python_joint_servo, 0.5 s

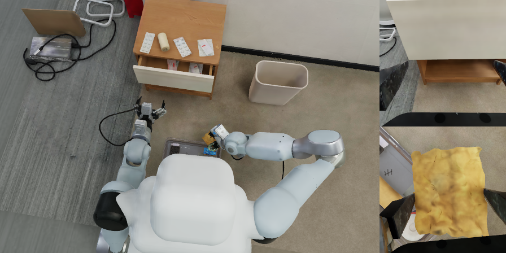R joints 9 48 -93 104 89 -24 28, 378 -98 151, 27 23 -94, 72 -69 3, 86. L joints 85 -81 -30 -126 -8 34 -5, 484 214 391, 93 -3 -37, -4 -100 -1, 101. Camera -5 9 1549, 30 2 -95, 10 -100 1
right.servo_j([0.150, 0.836, -1.627, 1.820, 1.560, -0.418, 0.495])
right.gripper.move(0.086)
left.servo_j([1.492, -1.412, -0.515, -2.207, -0.145, 0.593, -0.079])
left.gripper.move(0.101)

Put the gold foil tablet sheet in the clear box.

right.servo_j([0.193, 0.983, -1.748, 1.769, 1.421, -0.411, 0.368])
right.gripper.move(0.072)
left.servo_j([0.784, -0.705, -0.043, -2.248, -1.514, 0.743, -1.183])
left.gripper.move(0.093)
